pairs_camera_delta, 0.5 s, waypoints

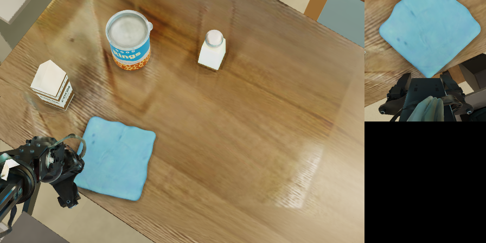R -179 86 761, 0 26 96, 48 85 -23, 51. Camera 765, 0 -29 -96

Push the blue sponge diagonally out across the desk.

position x=+14 y=-1 z=+2 rotation rx=-1.9 ry=-0.2 rz=-0.5
